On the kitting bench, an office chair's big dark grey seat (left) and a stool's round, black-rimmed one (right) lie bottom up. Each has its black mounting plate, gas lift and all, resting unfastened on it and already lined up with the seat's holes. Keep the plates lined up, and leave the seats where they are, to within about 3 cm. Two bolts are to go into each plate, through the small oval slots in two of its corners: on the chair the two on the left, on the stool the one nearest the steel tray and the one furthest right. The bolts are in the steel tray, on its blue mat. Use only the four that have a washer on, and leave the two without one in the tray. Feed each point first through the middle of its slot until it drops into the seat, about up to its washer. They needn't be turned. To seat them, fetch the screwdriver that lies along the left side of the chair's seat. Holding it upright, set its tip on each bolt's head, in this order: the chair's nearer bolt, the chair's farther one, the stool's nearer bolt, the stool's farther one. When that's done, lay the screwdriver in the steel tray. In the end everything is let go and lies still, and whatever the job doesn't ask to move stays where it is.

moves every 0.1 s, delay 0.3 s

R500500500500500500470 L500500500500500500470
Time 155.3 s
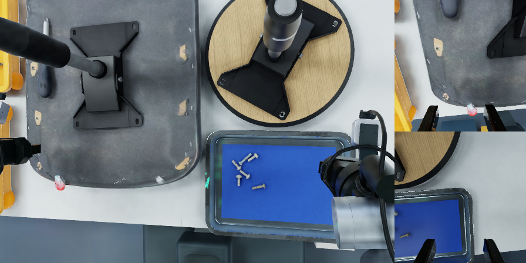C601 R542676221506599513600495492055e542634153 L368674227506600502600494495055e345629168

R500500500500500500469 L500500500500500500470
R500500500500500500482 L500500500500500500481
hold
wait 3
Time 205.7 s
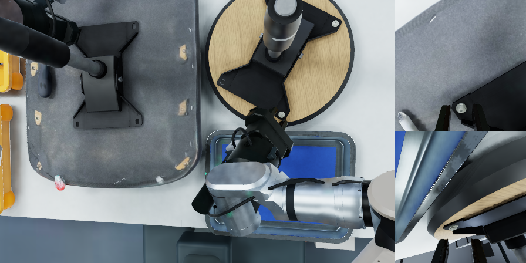C601 R508695245533579551445472579024e545617211 L386697298514598515587496451024e376619226

hold
hold
hold
hold
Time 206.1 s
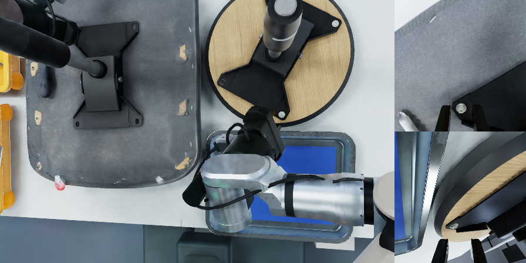C601 R506694243533583545463468587024e545617211 L386697298514598515587496451024e376619226

R498502498500502502500e500502499
R493506491498508507500e499505496
R486512482496516512500e498511491
R480515475495523516500e497516487
R476517469493529519500e497518483
R474516466492533520500e497519480
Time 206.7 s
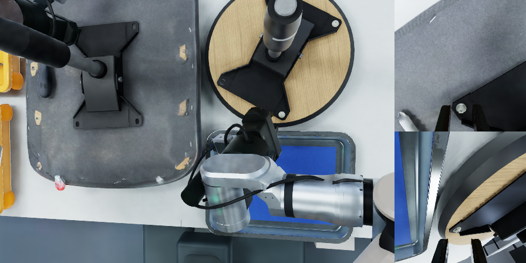C601 R504695241530586541473467590024e545618210 L386697298514598515587496451024e376619226

R473514466491536520500e497519478
R473512468490536518500e496518477
R475509472490534516500e496516478
R478506476491530513500e497513480
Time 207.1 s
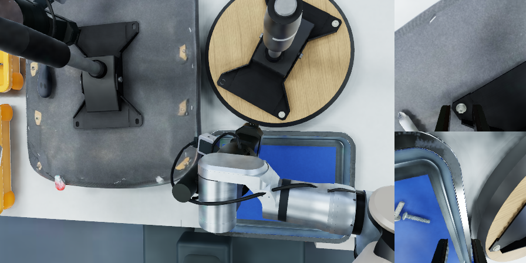C601 R494701229519596521523475594024e543625203 L386697298514598515587496451024e376619226

R484503482492523509500e497510484
R490502489495514505500e498506490
R496501496498505502500e499502496
hold
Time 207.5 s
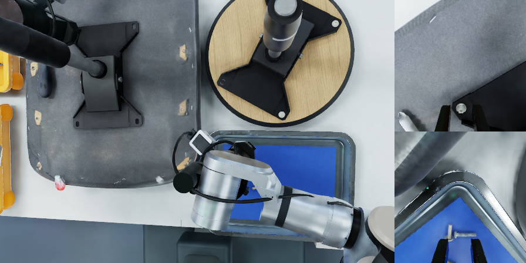C601 R484704218503600503566496575024e542631195 L386697298514598515587496451024e376619226

hold
hold
hold
R500509500e499502499
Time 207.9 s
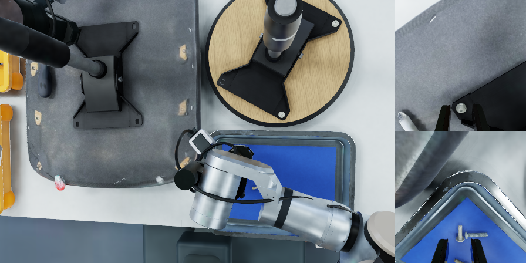C601 R482704216500600500572500569024e541632193 L386697298514598515587496451024e376619226

R500524501e496504497
R502527500e495505497
R502515499e498502498
R501504499
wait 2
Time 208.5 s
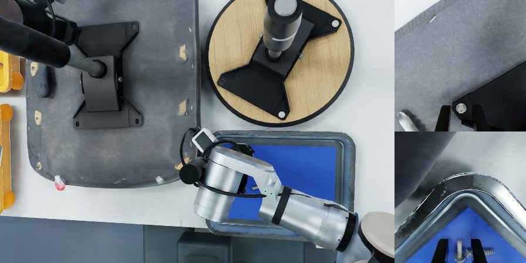C601 R482712217500600500572500569024e540634193 L386697298514598515587496451024e376619226

hold
R500500500500500500477
R500500500500500500477
R500500500500500500489
hold
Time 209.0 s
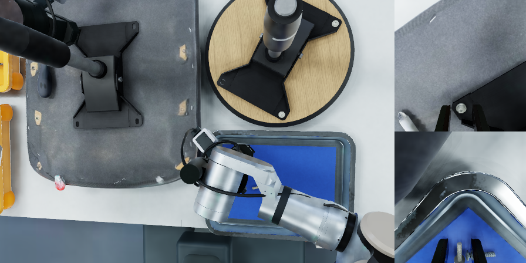C601 R482712217500600500572500569017e540634193 L386697298514598515587496451024e376619226

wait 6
R499487501e502497503
R499463501e507492507
R500457502e508491508
R500476502e505495504
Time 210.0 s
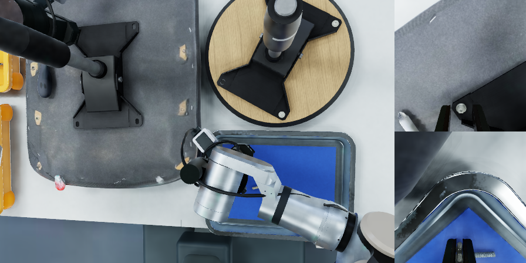C601 R482711216500600499572501569004e541633193 L386697298514598515587496451024e376619226

R501494501
hold
hold
hold
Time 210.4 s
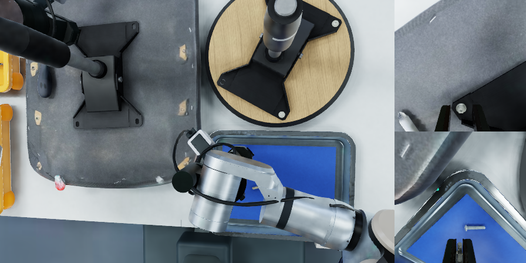C601 R482700216500600500572500569004e543631195 L386697298514598515587496451024e376619226

hold
R499500499499502501497e500501499
R495500495496510503497e499504494
R490501489492520506497e497508487
R485501485487529509497e496510480
R483500484483536510497e495512474
R482498484480543511497e494512469
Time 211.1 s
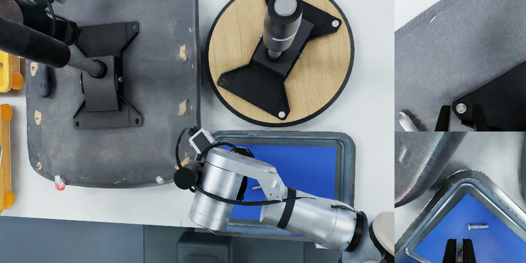C601 R481700215496600496579505561004e542632193 L386697298514598515587496451024e376619226

R482495486477548511497e494511464
R486493489474550511497e493510461
R490491494473552511497e493508459
R497491497471552510497e492505458
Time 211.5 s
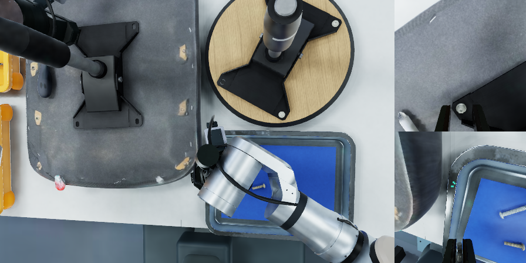C601 R473698208470593477595530495004e540637180 L386697298514598515587496451024e376619226

R504490501471549510497e491502459
R510491504473546509497e492500462
R514493505476540508497e492498466
R515495504480533507497e493497472
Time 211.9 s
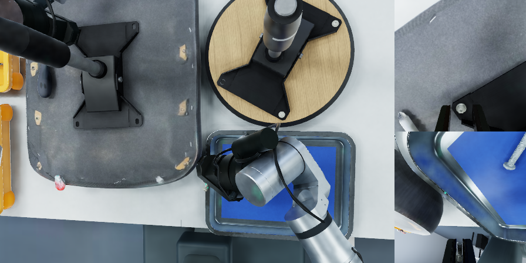C601 R471694207442577475565527429004e537639166 L386697298514598515587496451024e376619226

R513496503485525505497e494497479
R509498501491515503497e496498487
R504500500497506501497e498499495
hold
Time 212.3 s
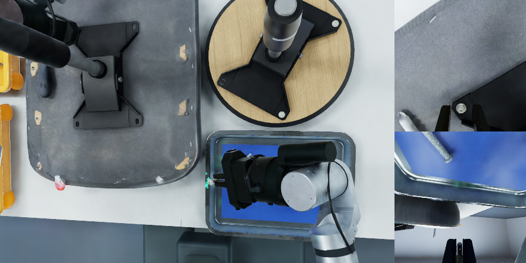C601 R476691209423563491512500401004e534639154 L386697298514598515587496451024e376619226

hold
hold
hold
L500496503502500500500e497501498
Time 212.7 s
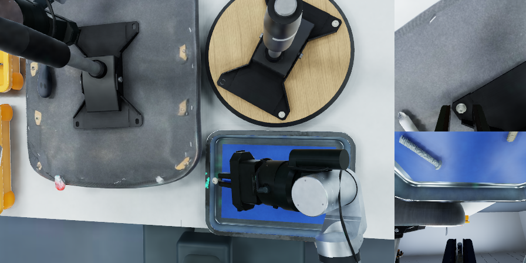C601 R477691209422562493507498400004e534638151 L386697298514598515587496451024e376619226

L499485514506499500500e494499499
L497470528511498500500e492495500
L498453541516497499500e489492502
L500435550521497499500e486489502
L501420552525498498500e483487501
L505407549527499498500e481486500
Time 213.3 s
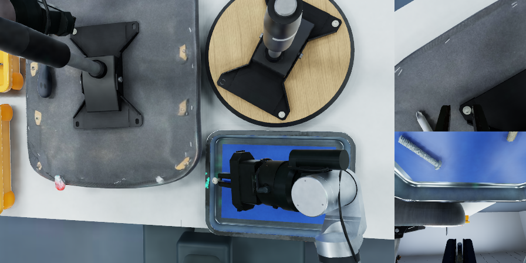C601 R477691209422562493507498400004e534638151 L386688305514595527588501452024e373618225

L508397541529499497500e480484500
L514388532530501496500e479483499
L518386519529503495500e480482498
L524386506528505495500e481482498
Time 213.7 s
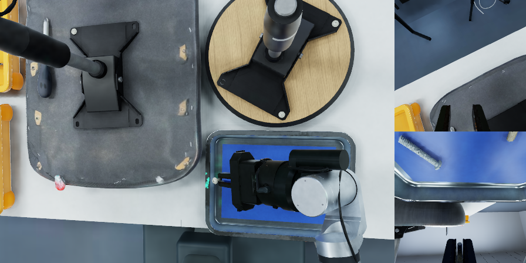C601 R477691209422562493507498400004e534638151 L388654325515579559590514458024e367613226

L528392493527506495500e481482497
L530403483525507496500e482483496
L530416475522508497500e485484496
L529430471518508497500e487486496
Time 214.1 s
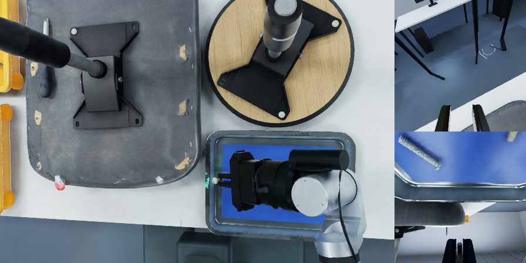C601 R477691209422562493507498400004e534638151 L397608331524548585589524462024e359606225

L524445472514507498500e490488497
L518461478510506499500e493491497
L511478486506504499500e495494498
L504492494e498498499
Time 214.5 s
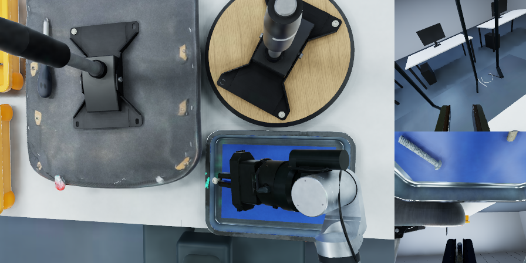C601 R477691209422562493507498400004e534638151 L410574320537519591586531459024e353600223

L500498499
hold
hold
hold
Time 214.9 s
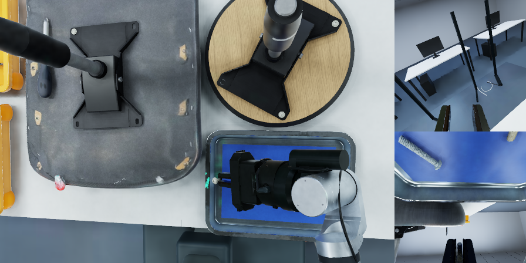C601 R477691209422562493507498400004e534638151 L413568317540513591585532458024e351598223

L503502499e501500501
L510508498499501501500e502501501
L520517497498503503500e504502502
L530526495498505503500e505502503
L539534491497506504500e506503503
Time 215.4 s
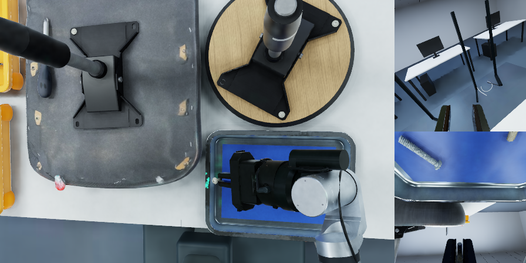C601 R477691209422562493507498400004e534638151 L414569316540514591585532458024e351598223

L546542486496508505500e507503505
L551548480495509505500e508504505
L554555473494511506500e509505505
L556560466494513506500e510505505
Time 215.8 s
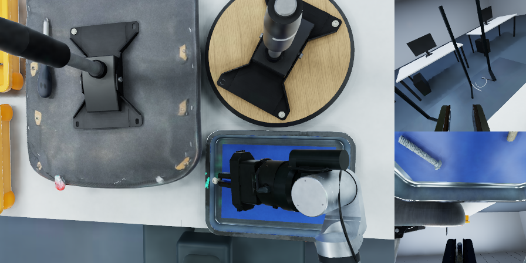C601 R477691209422562493507498400004e534638151 L427580314546519587580534451024e353599224

L555564459493513506500e510505505
L553569450492514507500e511505505
L549570442492516506500e510506504
L542571435491516506500e509506503
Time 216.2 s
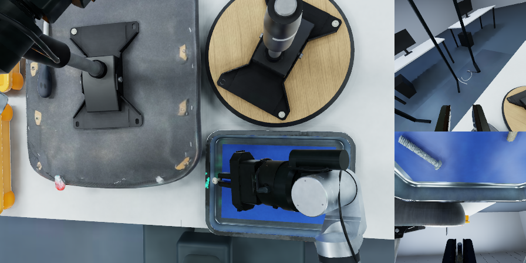C601 R477691209422562493507498400004e534638151 L448603302557530577569535436024e357601226

L534570429490516506500e509505503
L527567424489516506500e509505503
L518564421488516506500e509505503
L511559420488515506500e508504502
